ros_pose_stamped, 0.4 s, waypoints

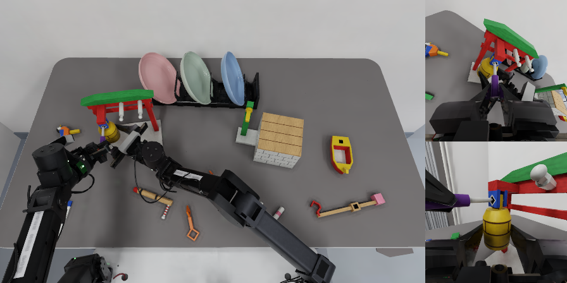R 408 307 122, 51 86 9, 86 -51 1, 52. L 335 298 180, 81 -19 -55, 14 -85 51, 15. Camera -3 -9 880, 45 -1 -89, 0 -100 1
right_pose: {position: {x: 0.4076, y: 0.3071, z: 0.1224}, orientation: {x: -0.583, y: -0.337, z: -0.644, w: 0.362}}
right_gripper: {position: 0.0518}
left_pose: {position: {x: 0.3353, y: 0.2983, z: 0.1798}, orientation: {x: 0.861, y: 0.184, z: 0.428, w: 0.203}}
left_gripper: {position: 0.0146}

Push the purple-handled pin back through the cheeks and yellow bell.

right_pose: {position: {x: 0.4076, y: 0.3071, z: 0.1224}, orientation: {x: -0.584, y: -0.337, z: -0.644, w: 0.362}}
right_gripper: {position: 0.0116}
left_pose: {position: {x: 0.3413, y: 0.2989, z: 0.1811}, orientation: {x: 0.861, y: 0.184, z: 0.429, w: 0.203}}
left_gripper: {position: 0.0000}
